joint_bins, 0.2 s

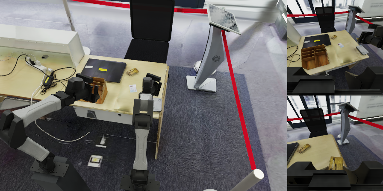R joints 6 131 91 15 18 11, 621 -230 107, 89 -22 -39, -26 -96 -6, 51. L joints -22 82 63 -12 -6 -4, 392 106 227, 83 -22 -52, -26 -96 0, 70. Camera -300 -329 1087, 65 12 -75, 18 -98 0

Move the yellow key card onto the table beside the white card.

127 141 155 111 114 120 157 128 128 128 128 128 128 241
